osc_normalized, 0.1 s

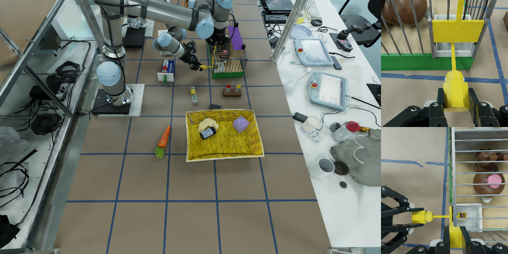R 569 -148 222, -2 21 -98, 100 7 0, 17. L 492 -151 72, 72 2 -70, 5 -100 2, 30. Camera 428 -1120 979, 0 50 -87, 100 0 0

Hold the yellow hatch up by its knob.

[0.000, 0.000, 0.000, 0.000, 0.000, 0.000, 1.00, -0.044, -0.007, 0.002, 0.000, 0.000, 0.000, 1.00]
